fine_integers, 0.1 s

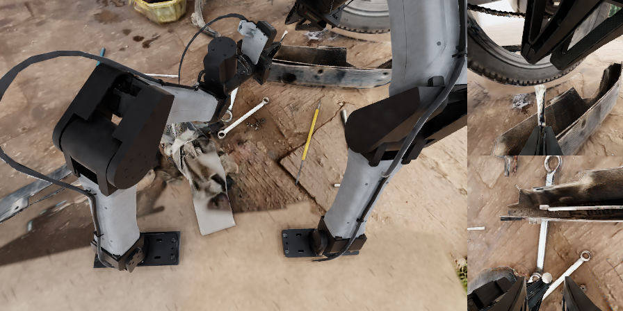R 496 -161 276, 43 34 -84, -12 -90 -43, 27. L 480 -126 221, 62 -79 3, -79 -62 -2, 4. Camera 55 1 598, 33 -3 -94, -3 -100 2
49586,-16061,27580,-26585,2918,-5614,2736,48000,-12621,22053,16520,-8261,17133,365

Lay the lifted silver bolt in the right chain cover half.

49575,-15672,26696,-26603,2908,-5597,2836,48000,-12621,22053,16500,-8271,17151,0
